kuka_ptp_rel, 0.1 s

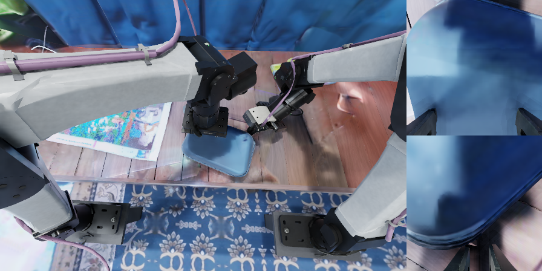R joints 10 122 70 -53 -36 -113, 282 -160 17, -31 54 -78, 88 48 -1, 14. L joints -53 119 97 -68 -1 -48, 240 -8 98, 1 1 -100, -9 -100 -1, 57. Camera 59 -21 529, 36 4 -93, 5 -100 -2

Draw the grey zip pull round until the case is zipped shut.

R: PTP_REL {A1 0.08, A2 0.18, A3 0.11, A4 -0.09, A5 0.05, A6 -0.18}
R: GRIP(12.9)
L: PTP_REL {A1 -0.04, A2 -0.03, A3 0.12, A4 -0.15, A5 0.00, A6 -0.04}
L: GRIP(57.5)
